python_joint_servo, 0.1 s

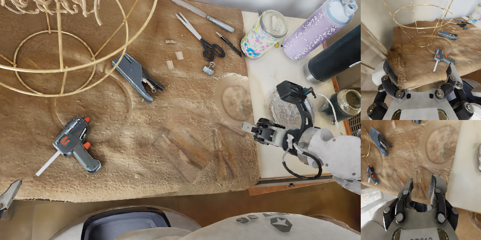R joints 16 -4 -47 -137 26 39 12, 334 -209 92, 50 32 -81, -1 -93 -37, 40. L joints 155 -83 -120 -130 68 -36 4, 251 339 154, 92 -28 -27, -29 -96 1, 126. Camera 148 188 719, 30 -32 -90, -10 -95 30
right.servo_j([0.272, -0.066, -0.817, -2.397, 0.458, 0.675, 0.214])
right.gripper.move(0.040)
left.servo_j([2.698, -1.449, -2.102, -2.266, 1.189, -0.620, 0.076])
left.gripper.move(0.126)

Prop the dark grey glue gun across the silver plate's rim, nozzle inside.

right.servo_j([0.254, -0.187, -0.815, -2.412, 0.497, 0.705, 0.155])
right.gripper.move(0.041)
